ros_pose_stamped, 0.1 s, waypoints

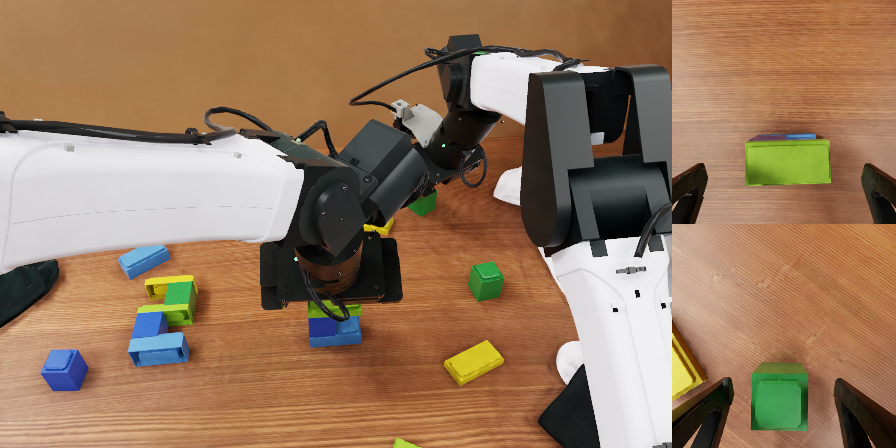R 581 -193 44, 37 23 -90, 55 -84 1, 54. L 341 -41 96, 48 -1 -88, -2 -100 0, 93. Camera -56 -36 543, 75 -3 -66, -6 -100 -3
right_pose: {position: {x: 0.5810, y: -0.1928, z: 0.0442}, orientation: {x: -0.934, y: -0.279, z: -0.216, w: 0.057}}
right_gripper: {position: 0.0544}
left_pose: {position: {x: 0.3410, y: -0.0410, z: 0.0963}, orientation: {x: 0.969, y: -0.009, z: 0.246, w: 0.003}}
left_gripper: {position: 0.0927}

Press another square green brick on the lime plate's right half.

right_pose: {position: {x: 0.5762, y: -0.1923, z: 0.0346}, orientation: {x: -0.937, y: -0.276, z: -0.204, w: 0.066}}
right_gripper: {position: 0.0341}
left_pose: {position: {x: 0.3123, y: -0.0192, z: 0.1263}, orientation: {x: 0.934, y: -0.025, z: 0.355, w: 0.021}}
